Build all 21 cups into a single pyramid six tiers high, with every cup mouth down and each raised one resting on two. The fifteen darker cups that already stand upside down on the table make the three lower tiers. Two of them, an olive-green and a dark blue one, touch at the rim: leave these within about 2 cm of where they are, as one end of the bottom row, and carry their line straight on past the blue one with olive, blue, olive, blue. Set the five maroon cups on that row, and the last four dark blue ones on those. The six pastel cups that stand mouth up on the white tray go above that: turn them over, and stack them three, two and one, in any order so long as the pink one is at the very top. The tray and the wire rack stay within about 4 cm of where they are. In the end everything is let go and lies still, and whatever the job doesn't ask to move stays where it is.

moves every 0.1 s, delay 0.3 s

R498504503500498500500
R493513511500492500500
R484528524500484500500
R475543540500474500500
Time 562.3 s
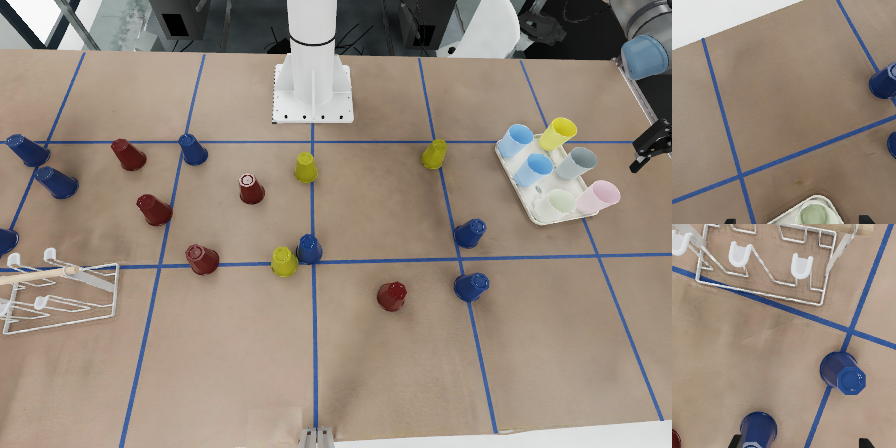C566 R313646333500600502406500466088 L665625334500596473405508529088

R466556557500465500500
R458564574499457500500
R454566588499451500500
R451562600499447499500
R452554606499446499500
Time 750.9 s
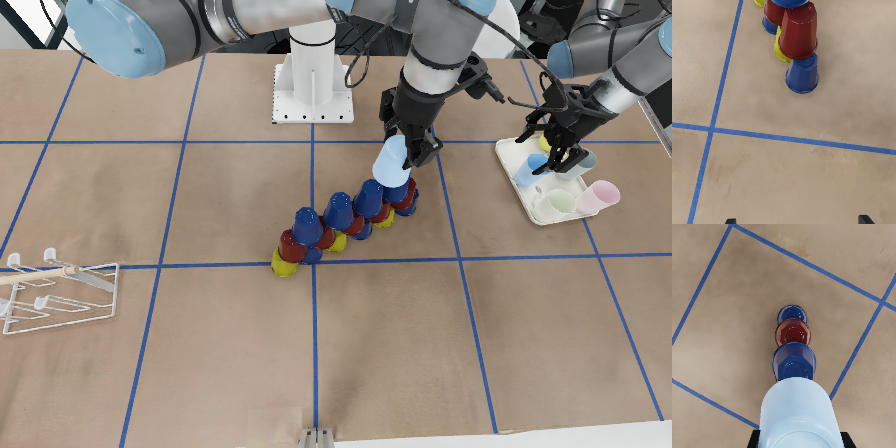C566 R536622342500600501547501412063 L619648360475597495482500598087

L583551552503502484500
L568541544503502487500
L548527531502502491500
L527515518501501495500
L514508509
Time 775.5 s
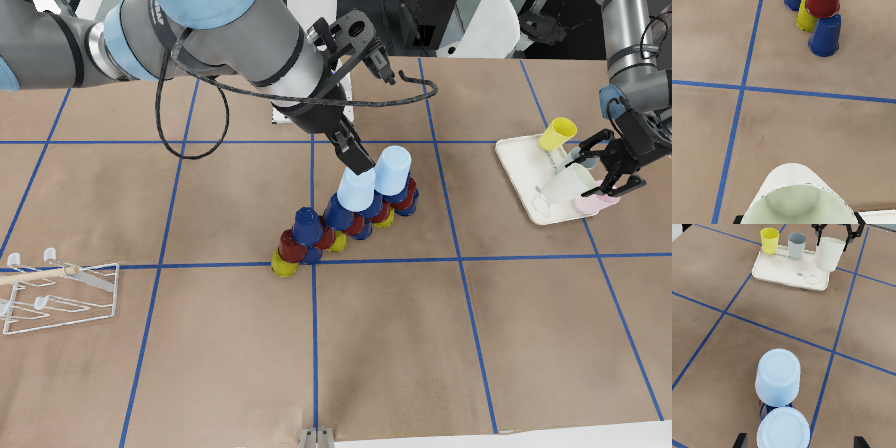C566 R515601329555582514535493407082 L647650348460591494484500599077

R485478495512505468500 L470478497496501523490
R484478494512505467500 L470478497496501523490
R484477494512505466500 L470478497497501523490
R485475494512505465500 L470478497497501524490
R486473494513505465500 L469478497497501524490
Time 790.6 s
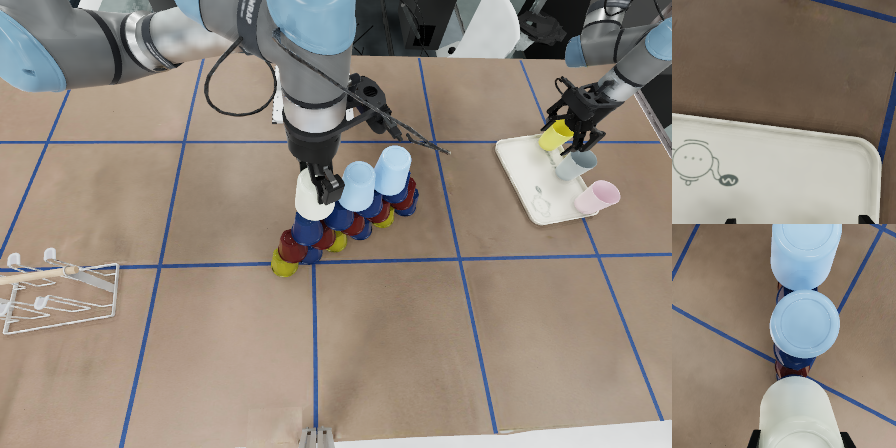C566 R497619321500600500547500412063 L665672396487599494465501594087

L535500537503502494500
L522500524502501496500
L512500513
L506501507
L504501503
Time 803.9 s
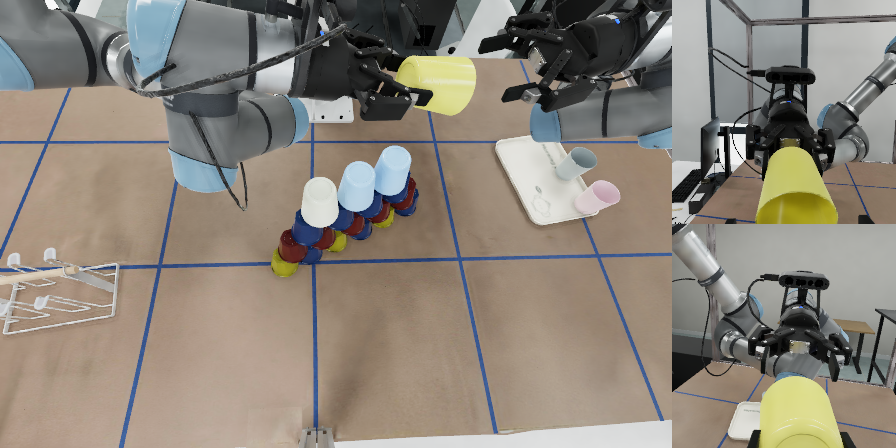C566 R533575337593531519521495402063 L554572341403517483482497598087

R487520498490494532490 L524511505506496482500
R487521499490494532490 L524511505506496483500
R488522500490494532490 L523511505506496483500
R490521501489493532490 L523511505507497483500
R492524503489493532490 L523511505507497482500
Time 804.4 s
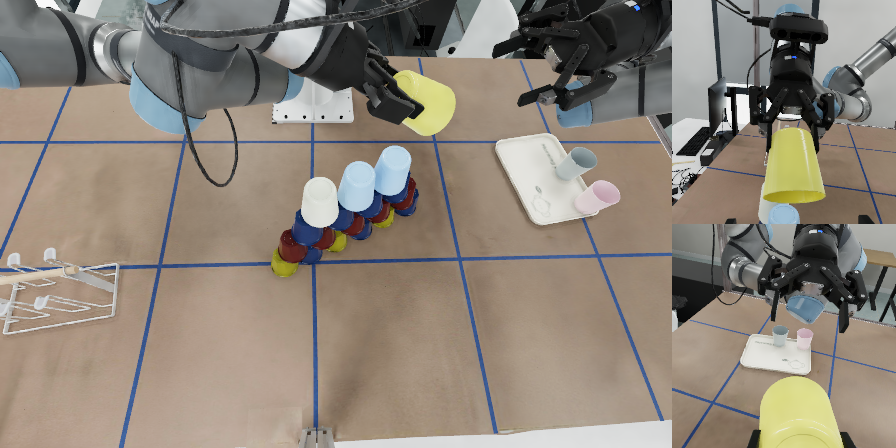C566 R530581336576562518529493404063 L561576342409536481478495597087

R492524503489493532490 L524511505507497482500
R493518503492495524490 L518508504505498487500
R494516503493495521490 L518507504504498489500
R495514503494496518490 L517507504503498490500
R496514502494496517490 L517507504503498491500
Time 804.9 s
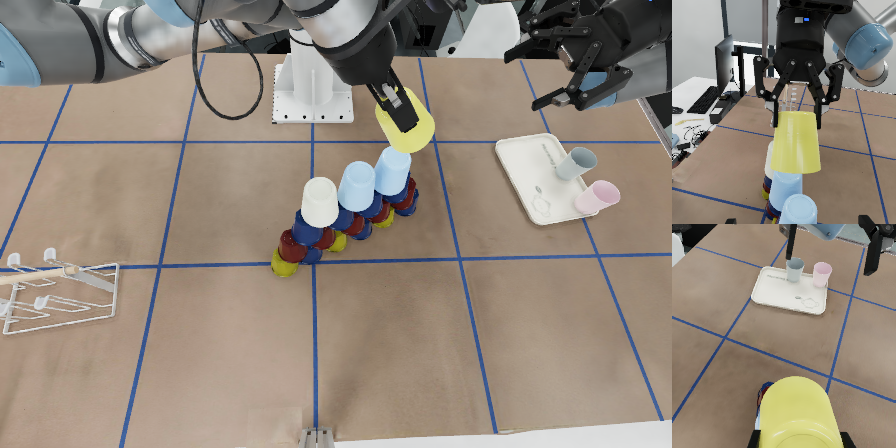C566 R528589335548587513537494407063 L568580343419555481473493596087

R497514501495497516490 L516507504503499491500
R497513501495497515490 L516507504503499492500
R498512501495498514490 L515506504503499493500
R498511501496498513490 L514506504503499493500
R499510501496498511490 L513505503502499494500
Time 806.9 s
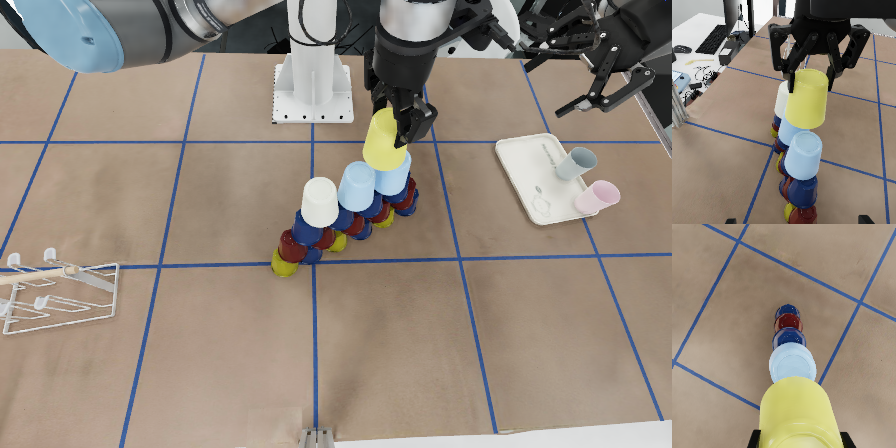C566 R527599336507600502547499412063 L580585345434573483467493594087

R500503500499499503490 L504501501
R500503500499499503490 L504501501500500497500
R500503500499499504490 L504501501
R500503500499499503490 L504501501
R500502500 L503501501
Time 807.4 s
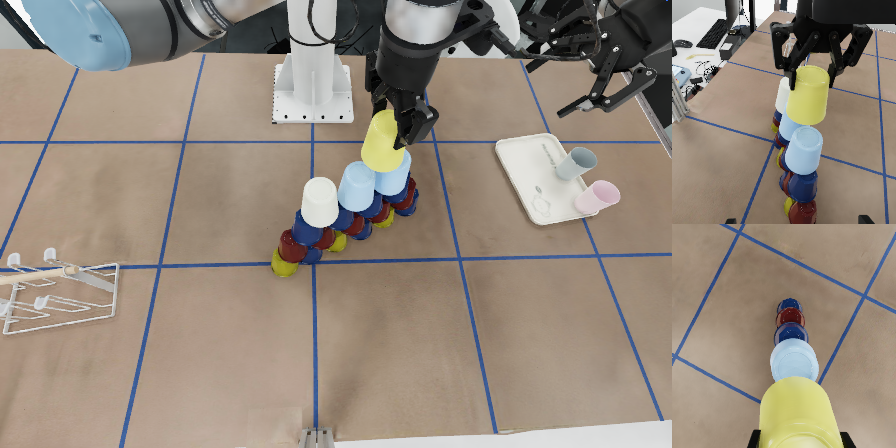C566 R526600337503600501547500412063 L581586345435574483466492594087

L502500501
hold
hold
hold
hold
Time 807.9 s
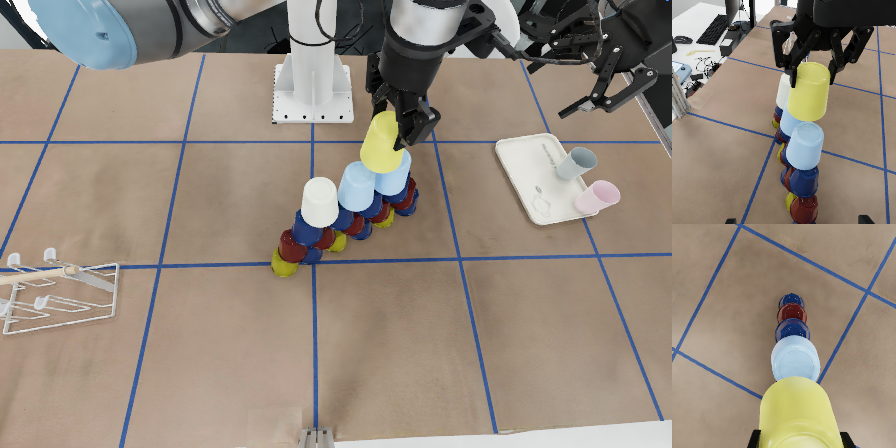C566 R526601337500600501548500412063 L582586345437576483467493594087

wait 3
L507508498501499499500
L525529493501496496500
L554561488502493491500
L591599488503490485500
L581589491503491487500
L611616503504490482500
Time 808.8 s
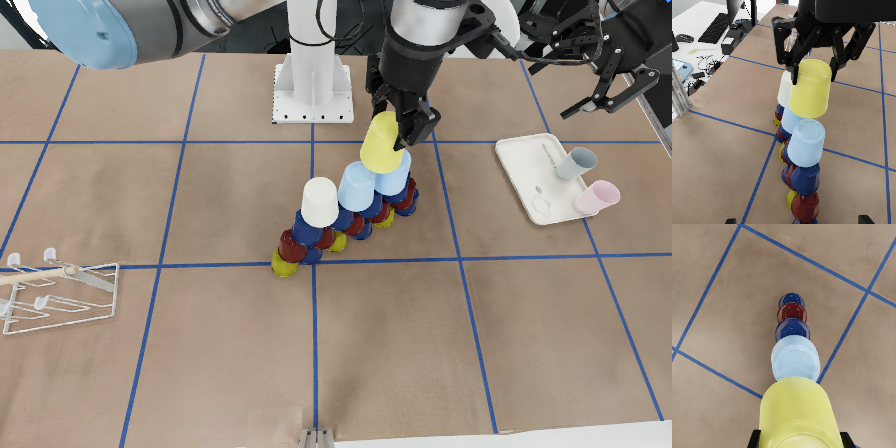C566 R526601337500600500548500412063 L586590344439577482465494593087

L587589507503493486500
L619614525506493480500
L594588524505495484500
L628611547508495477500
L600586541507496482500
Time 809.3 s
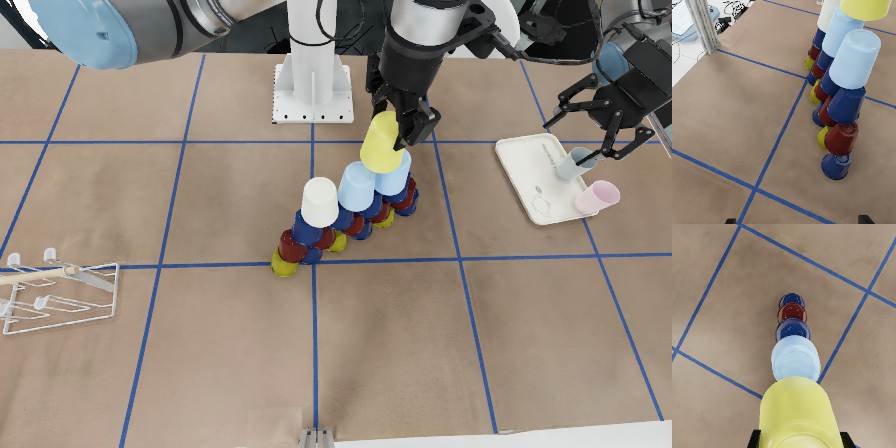C566 R526601337500600501548500412063 L614619343453586479455498589087

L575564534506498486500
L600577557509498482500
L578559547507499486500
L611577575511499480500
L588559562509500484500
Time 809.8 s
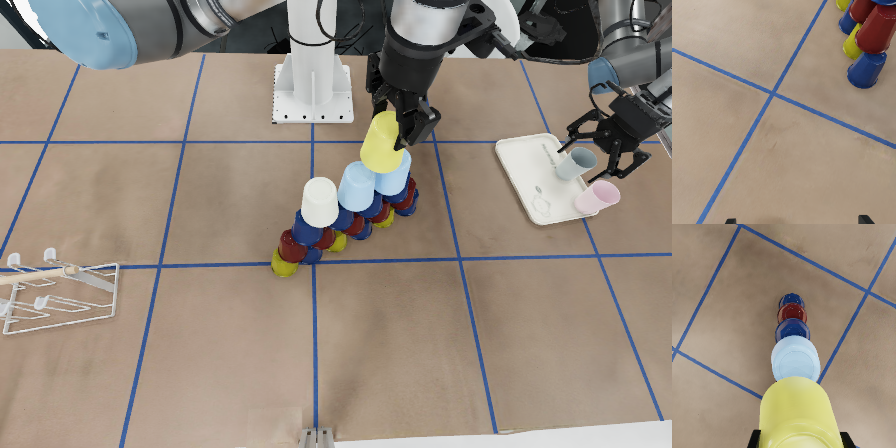C566 R527601337500600501548500412063 L644645353471594483451501587087

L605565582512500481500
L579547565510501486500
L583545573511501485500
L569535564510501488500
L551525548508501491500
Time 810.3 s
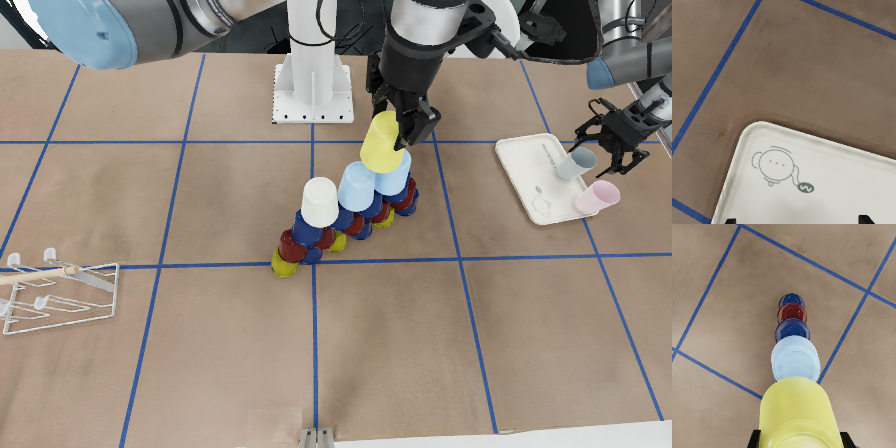C566 R527601337500600501548500412063 L671663370487599490451502587087

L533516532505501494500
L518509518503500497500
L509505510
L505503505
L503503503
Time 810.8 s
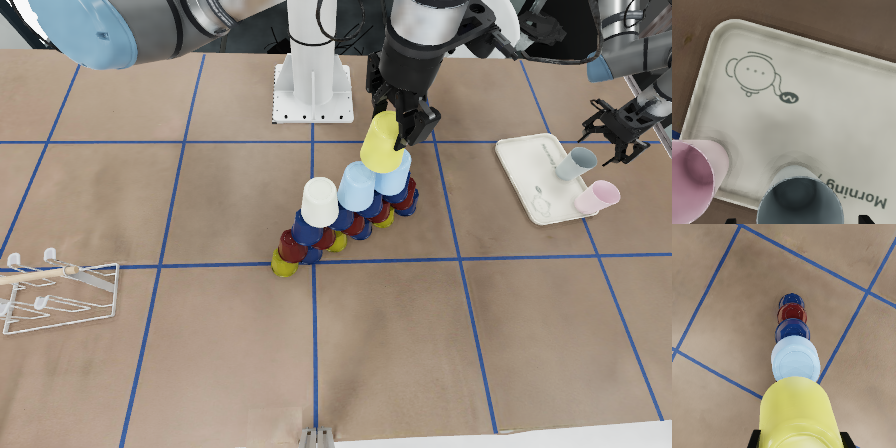C566 R527601337500600501548500412063 L690672386499600499452500588087

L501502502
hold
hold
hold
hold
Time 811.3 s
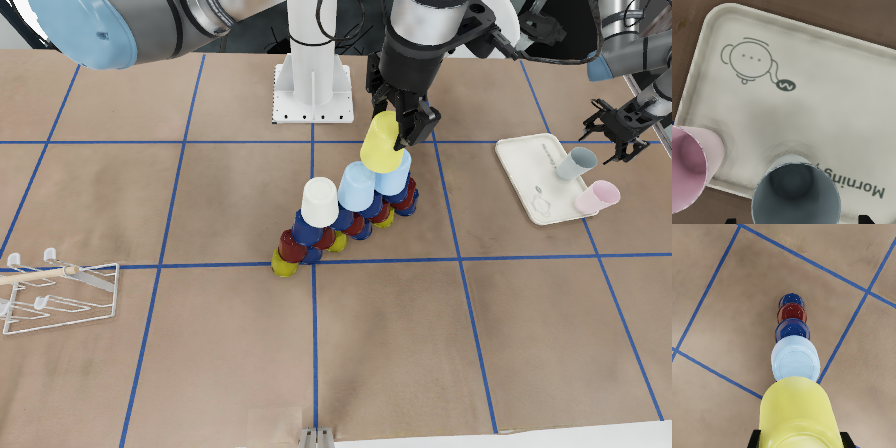C566 R527601337500600501548500412063 L692673388500600500452500587087

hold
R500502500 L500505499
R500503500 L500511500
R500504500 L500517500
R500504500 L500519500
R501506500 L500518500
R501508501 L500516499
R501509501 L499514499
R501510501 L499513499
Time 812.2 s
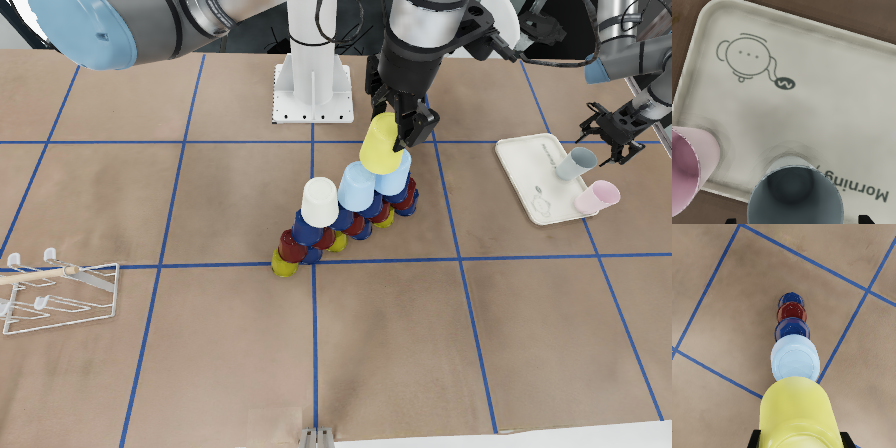C566 R526602336500600500548500412063 L692678388500600500451500587087

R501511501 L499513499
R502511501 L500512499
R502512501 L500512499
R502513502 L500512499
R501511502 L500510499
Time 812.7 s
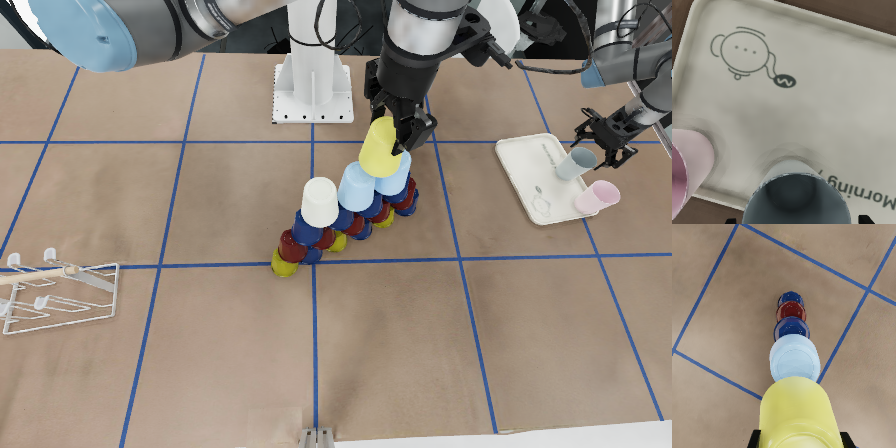C566 R526604336500600500548500412063 L691681388500600500451500587087

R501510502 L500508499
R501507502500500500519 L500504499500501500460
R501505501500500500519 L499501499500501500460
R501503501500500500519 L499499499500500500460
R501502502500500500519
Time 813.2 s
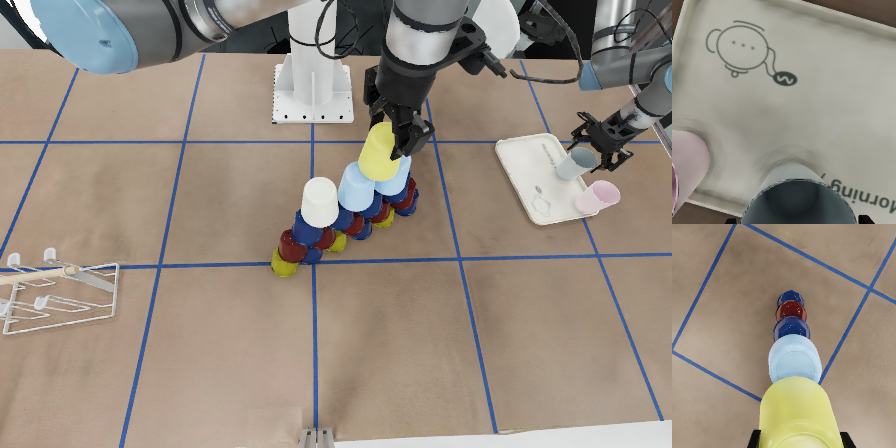C566 R526607336500600500548500412063 L692685388500600500451500587087

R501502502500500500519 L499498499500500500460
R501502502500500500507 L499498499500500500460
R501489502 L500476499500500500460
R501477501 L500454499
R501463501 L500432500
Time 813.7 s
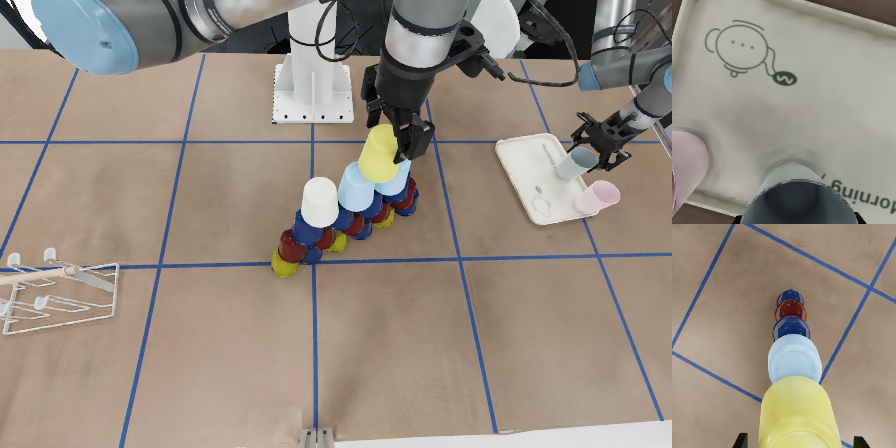C566 R526608336500600500547500412082 L691685388500600500452500588077

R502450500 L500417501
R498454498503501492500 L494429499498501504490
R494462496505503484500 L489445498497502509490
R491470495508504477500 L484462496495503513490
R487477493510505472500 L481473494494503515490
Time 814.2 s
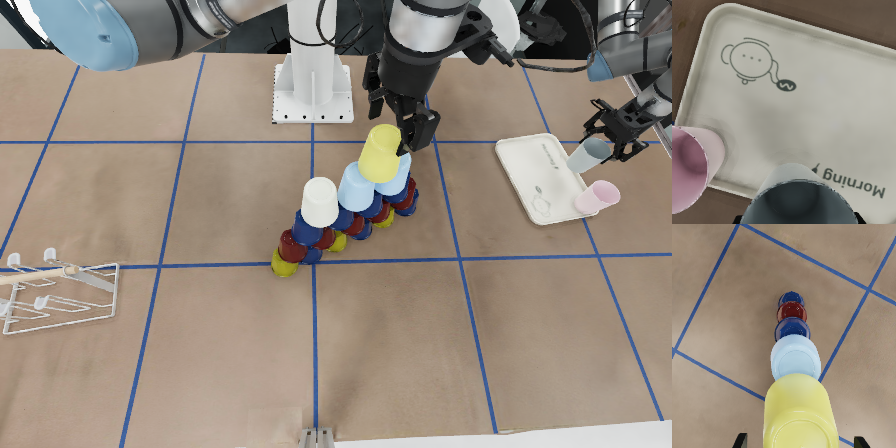C566 R526601337500600500547500412082 L691671388500600500452500588077

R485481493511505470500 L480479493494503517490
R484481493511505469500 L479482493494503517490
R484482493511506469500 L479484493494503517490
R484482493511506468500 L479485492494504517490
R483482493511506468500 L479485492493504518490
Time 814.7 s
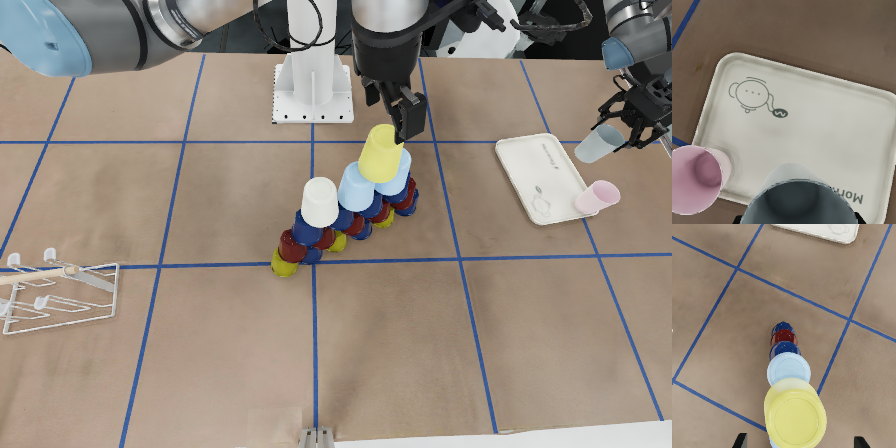C566 R524593335523597507543497410082 L687658386487599496454498589077

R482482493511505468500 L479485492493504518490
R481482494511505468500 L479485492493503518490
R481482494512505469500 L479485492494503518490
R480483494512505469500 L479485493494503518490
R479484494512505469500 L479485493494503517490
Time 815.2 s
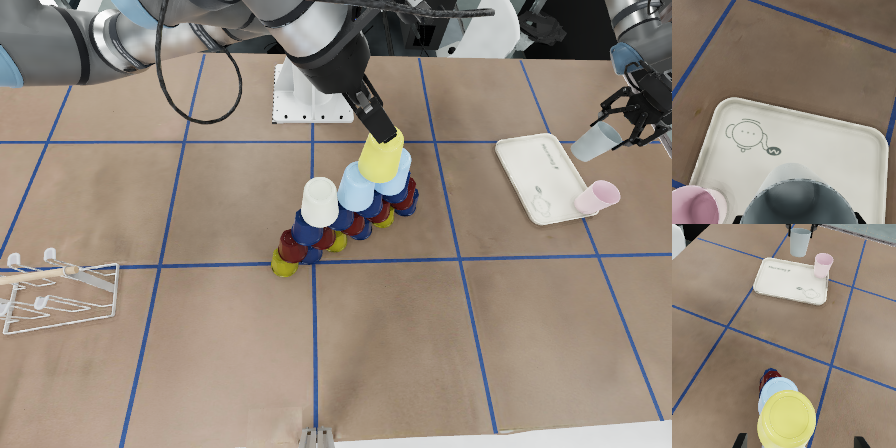C566 R521588333555582514535493407082 L680654384469595490458495591077

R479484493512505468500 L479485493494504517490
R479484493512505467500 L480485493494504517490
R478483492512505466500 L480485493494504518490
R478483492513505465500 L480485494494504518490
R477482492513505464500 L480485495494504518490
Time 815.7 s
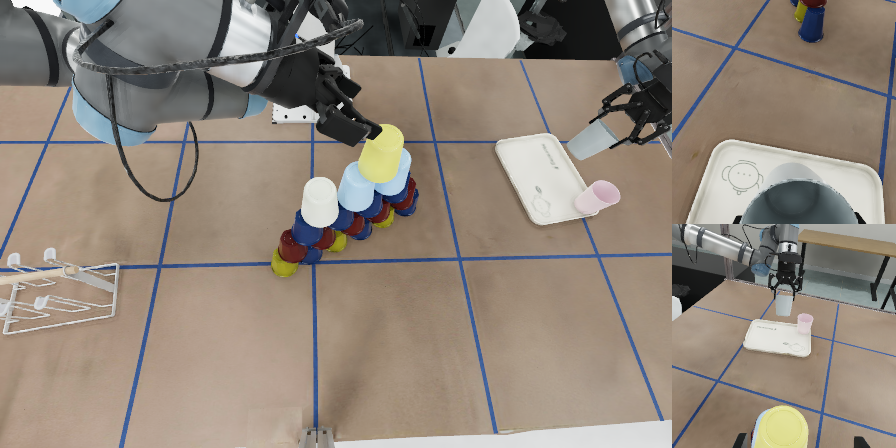C566 R517583331578560518528493404082 L674649382452586486462494592077

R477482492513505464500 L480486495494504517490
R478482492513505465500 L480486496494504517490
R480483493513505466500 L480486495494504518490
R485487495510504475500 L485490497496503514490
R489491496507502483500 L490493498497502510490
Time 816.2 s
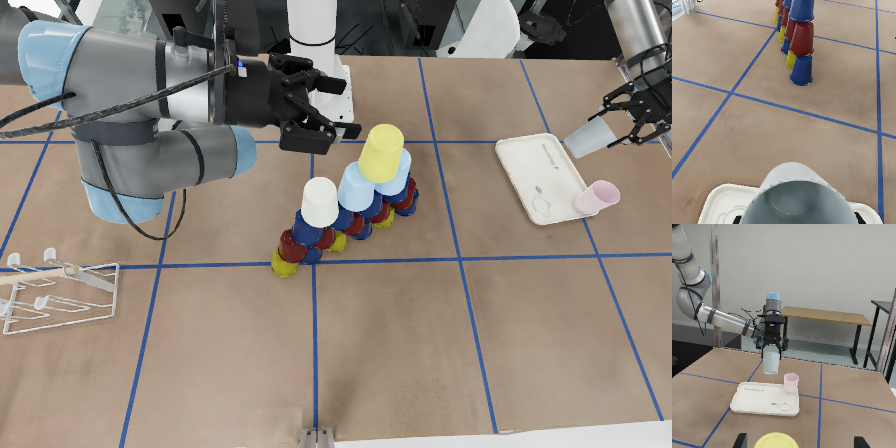C566 R511578328595527518520495402082 L667644379436575482466493594077

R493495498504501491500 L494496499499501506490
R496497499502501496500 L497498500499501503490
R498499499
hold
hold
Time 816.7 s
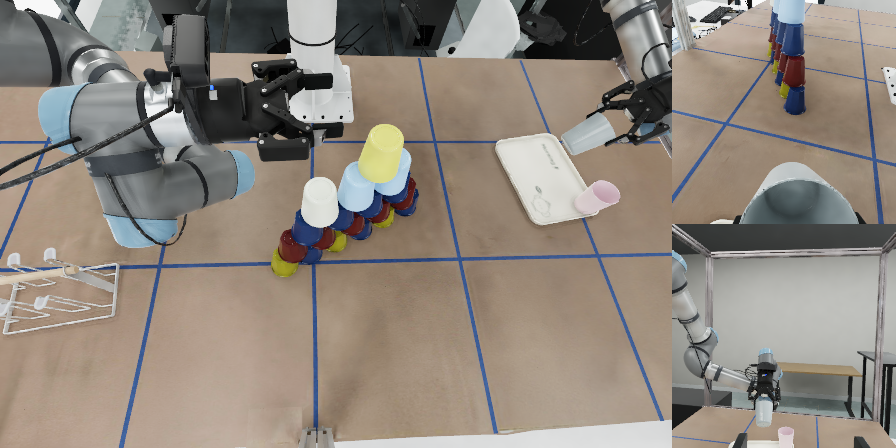C566 R507575327599501515515500401082 L663641378427565481469493595077

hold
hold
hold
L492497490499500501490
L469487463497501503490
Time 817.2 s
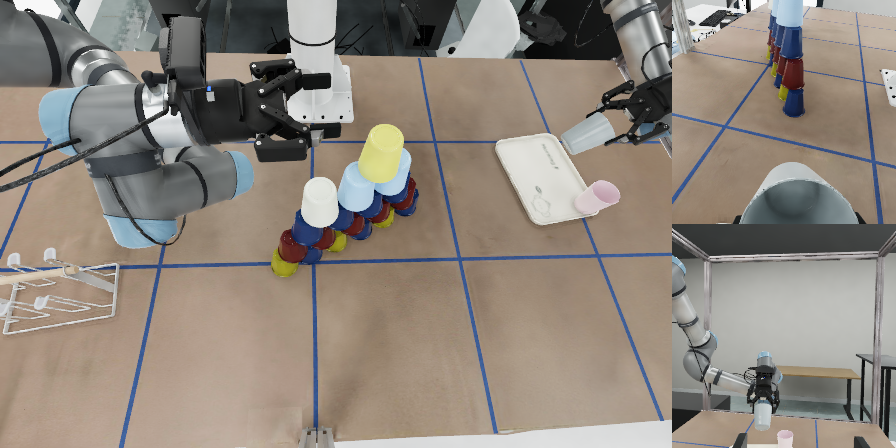C566 R506575327599500515515500401082 L663641378426565481470493595077

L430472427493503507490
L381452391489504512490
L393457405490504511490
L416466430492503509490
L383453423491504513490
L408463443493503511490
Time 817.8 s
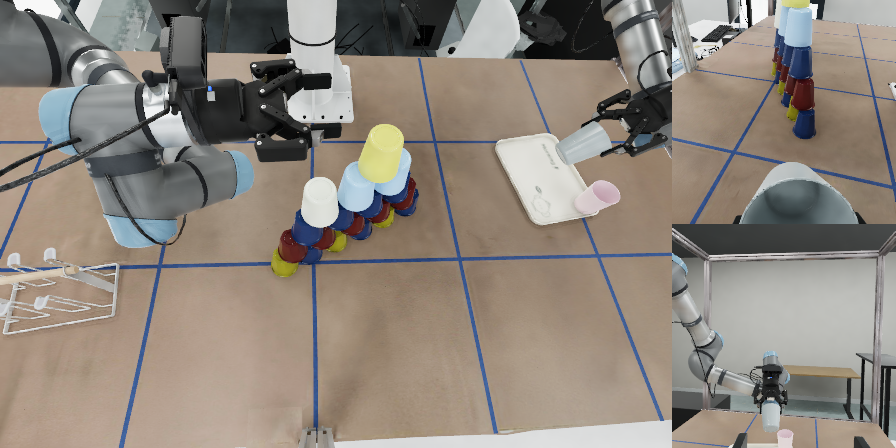C566 R506575327599501515515500401082 L649636364423560480472496596077

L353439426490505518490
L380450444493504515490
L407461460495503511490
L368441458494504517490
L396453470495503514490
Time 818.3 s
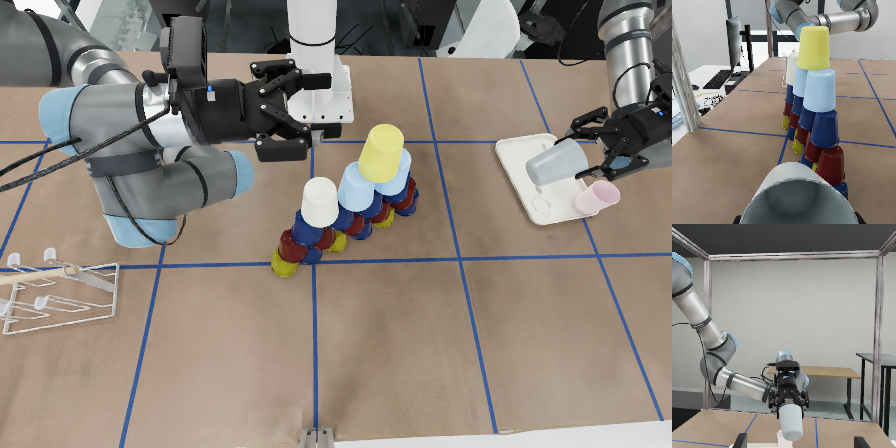C566 R506575327599501515515500401082 L616623341415547478476502597077

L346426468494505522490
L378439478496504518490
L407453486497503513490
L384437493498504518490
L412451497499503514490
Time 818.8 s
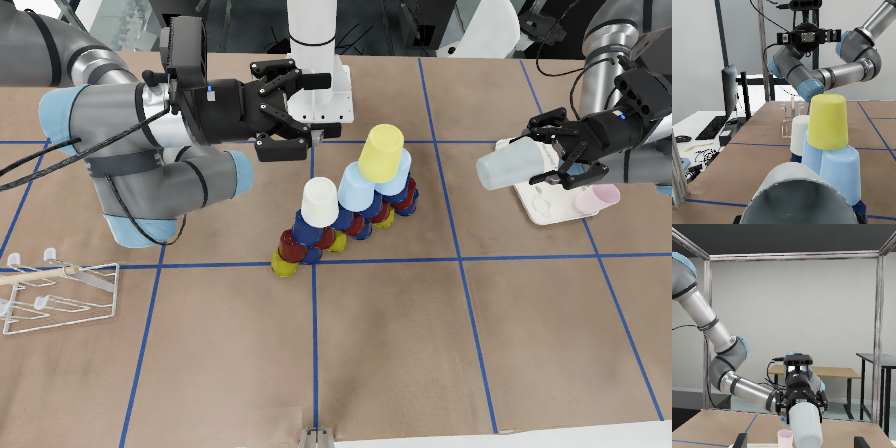C566 R506575327599501515515500401082 L579607329407531479479504598077

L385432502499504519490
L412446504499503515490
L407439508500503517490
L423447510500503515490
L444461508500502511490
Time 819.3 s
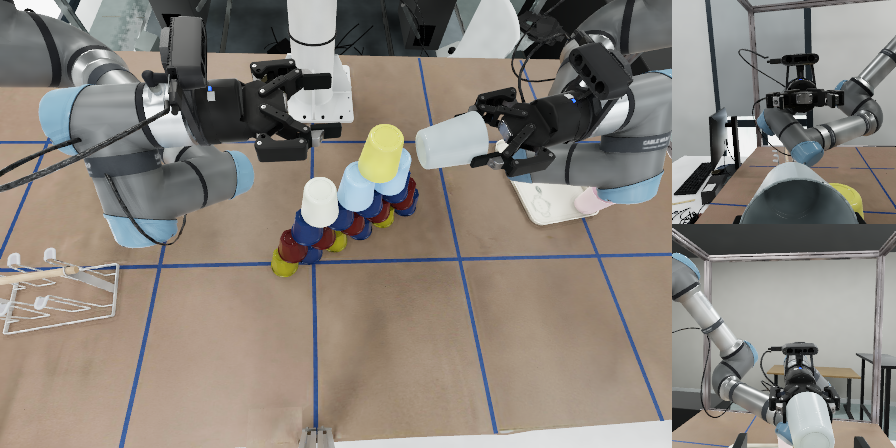C566 R506575327599500515515500401082 L547590327403514482482503598077

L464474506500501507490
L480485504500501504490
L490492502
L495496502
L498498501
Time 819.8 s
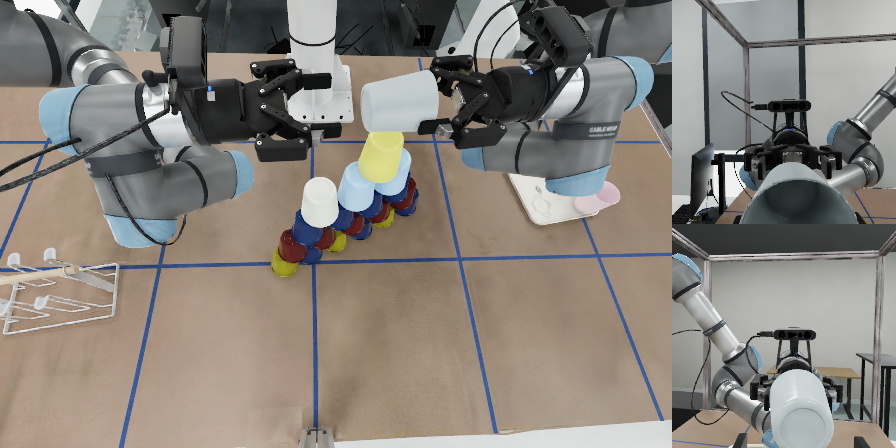C566 R506575327599500515515500401082 L526576330401501485485500599077

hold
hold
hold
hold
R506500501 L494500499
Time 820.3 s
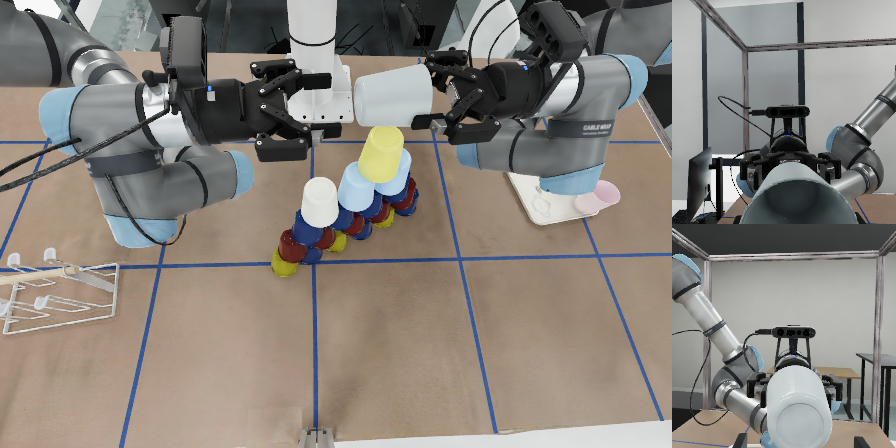C566 R506575327599500515515500401082 L524575330401500485485500599077

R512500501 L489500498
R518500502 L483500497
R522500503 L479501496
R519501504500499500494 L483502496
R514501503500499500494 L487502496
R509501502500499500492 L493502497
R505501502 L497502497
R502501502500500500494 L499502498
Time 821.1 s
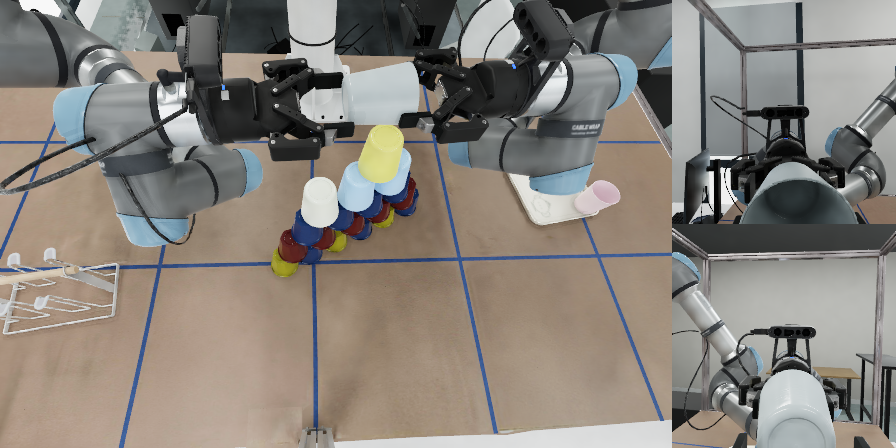C566 R511574327599501515515500401082 L520574330401499486486500599077

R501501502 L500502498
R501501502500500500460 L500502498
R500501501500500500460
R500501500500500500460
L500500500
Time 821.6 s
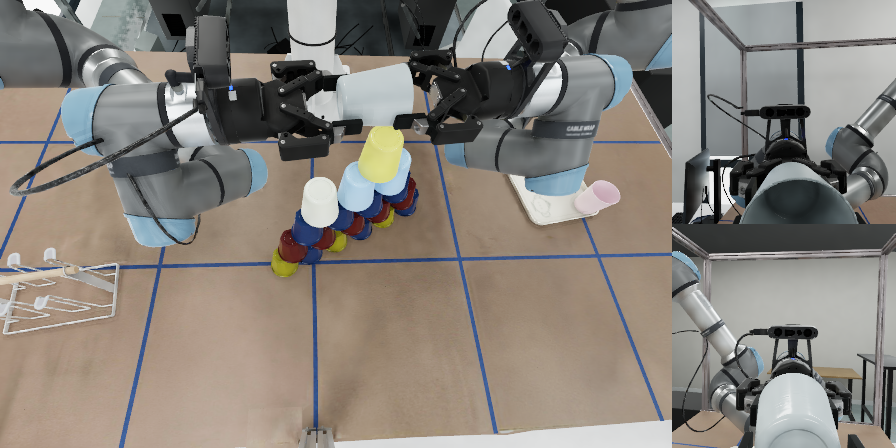C566 R512574327599501515515500401074 L518574329401500485485500599077

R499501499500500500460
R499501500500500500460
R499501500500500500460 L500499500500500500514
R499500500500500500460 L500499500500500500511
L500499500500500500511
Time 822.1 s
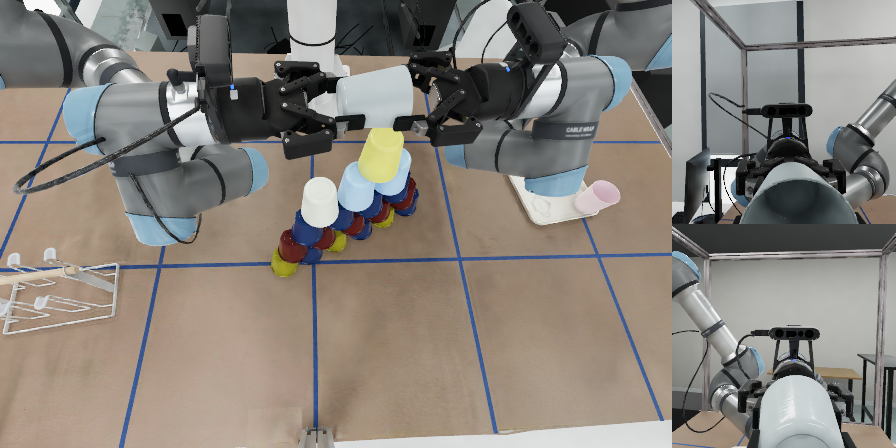C566 R513574328599500515515500401064 L518575329401500485485500599077

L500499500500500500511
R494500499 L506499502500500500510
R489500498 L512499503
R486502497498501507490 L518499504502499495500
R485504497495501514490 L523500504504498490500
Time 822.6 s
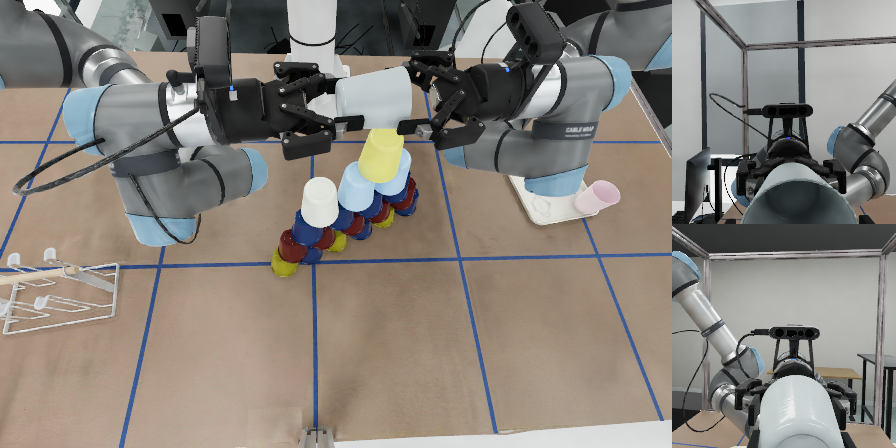C566 R512575328599500515515500401064 L518575329401500485485500599088

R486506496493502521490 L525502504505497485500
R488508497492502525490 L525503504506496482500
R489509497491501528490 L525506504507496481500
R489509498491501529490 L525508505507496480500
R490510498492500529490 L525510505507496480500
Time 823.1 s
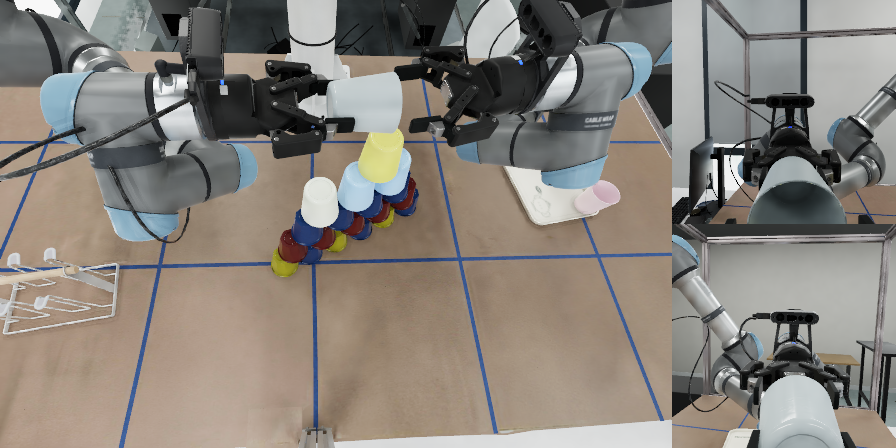C566 R509576327598510514515499401064 L523575330402507484484498599087

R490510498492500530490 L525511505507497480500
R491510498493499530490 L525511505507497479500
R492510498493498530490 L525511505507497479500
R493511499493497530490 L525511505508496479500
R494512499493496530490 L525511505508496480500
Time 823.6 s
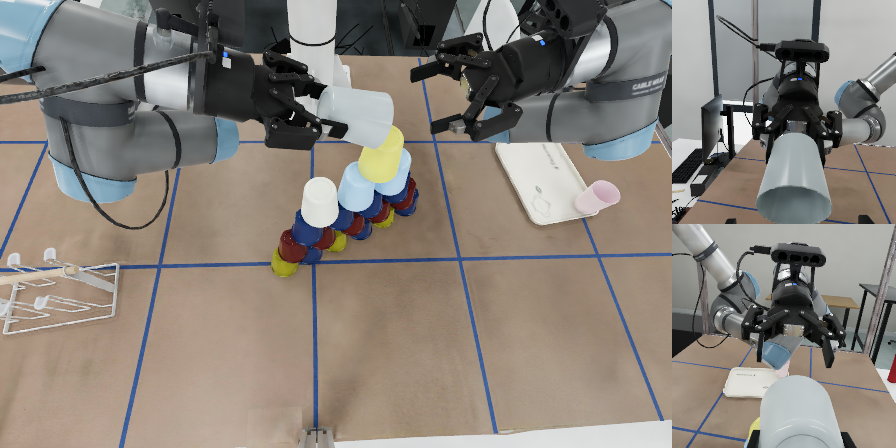C566 R507580327591541511515494401064 L530578331406528481479496598087

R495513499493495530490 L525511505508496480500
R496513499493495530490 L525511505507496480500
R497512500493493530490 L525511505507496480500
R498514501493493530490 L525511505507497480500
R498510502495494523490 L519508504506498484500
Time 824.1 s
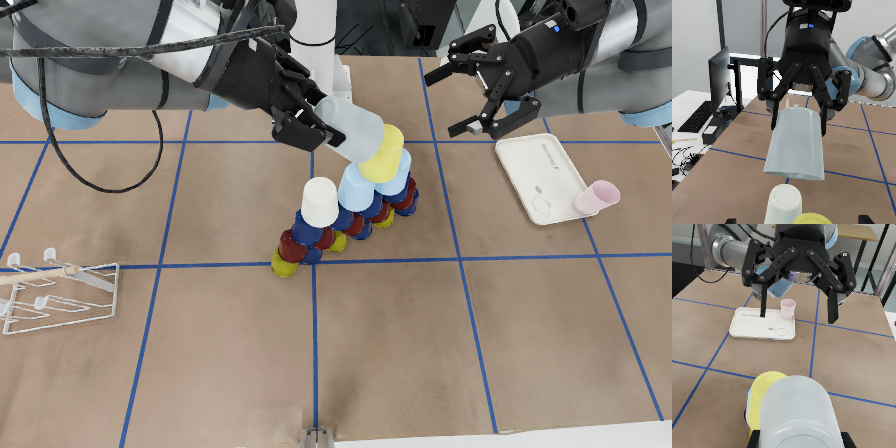C566 R505584325573568509519493402064 L537581332415550480474493596087

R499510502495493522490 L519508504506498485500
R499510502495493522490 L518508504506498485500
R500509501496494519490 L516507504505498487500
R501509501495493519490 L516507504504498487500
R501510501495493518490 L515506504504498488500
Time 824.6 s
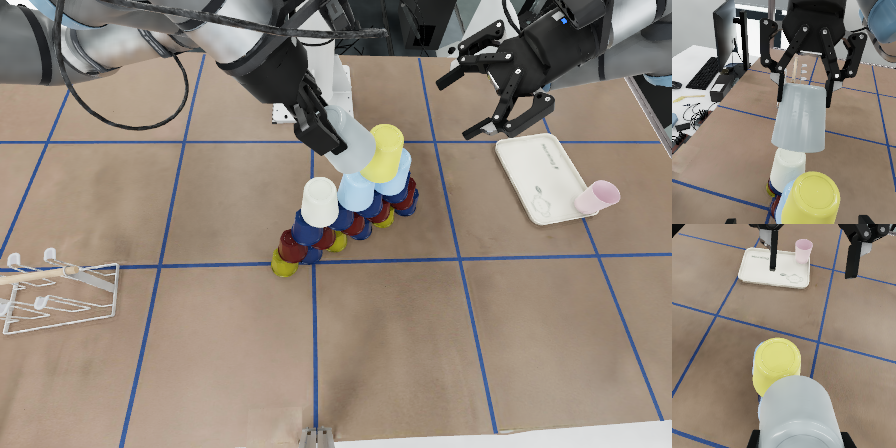C566 R505588325551586508527494404064 L543584332427566482469493595087

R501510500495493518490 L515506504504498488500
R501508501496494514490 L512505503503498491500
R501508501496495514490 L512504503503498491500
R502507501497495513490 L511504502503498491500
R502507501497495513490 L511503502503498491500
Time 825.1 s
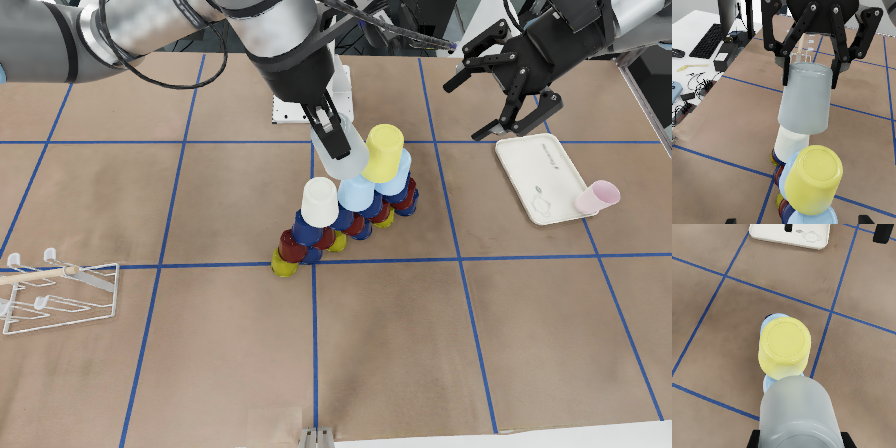C566 R505591325532594507535495406064 L547587333437576483466493594087

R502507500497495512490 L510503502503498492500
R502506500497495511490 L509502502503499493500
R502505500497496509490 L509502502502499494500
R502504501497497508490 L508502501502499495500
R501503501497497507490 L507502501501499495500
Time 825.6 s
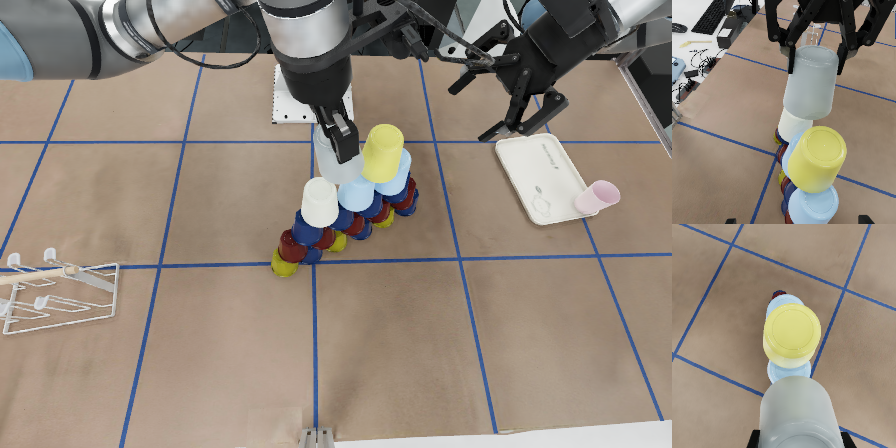C566 R505595325517598505541498409064 L551589334446583485463493593087

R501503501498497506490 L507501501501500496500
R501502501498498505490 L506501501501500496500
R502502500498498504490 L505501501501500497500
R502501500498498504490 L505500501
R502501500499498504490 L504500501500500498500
